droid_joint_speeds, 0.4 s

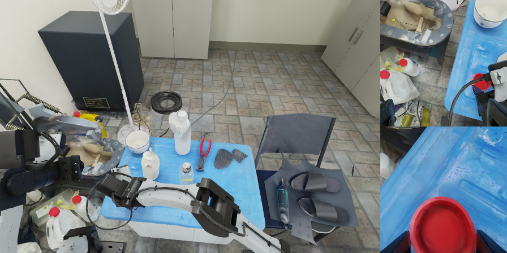R joints 75 141 118 -36 23 38, 216 243 44, 50 35 -79, 52 -85 -5, 53. L joints 13 45 79 -84 0 0, 154 346 301, 63 15 -76, 23 -97 0, 76. Camera -126 -17 791, 69 2 -72, 5 -100 2

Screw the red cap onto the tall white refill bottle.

[-0.25, -0.68, -0.79, 0.45, -0.71, 0.19, 0.87, -0.20, -0.39, -0.40, 0.41, 0.27, 0.03, 0.22]
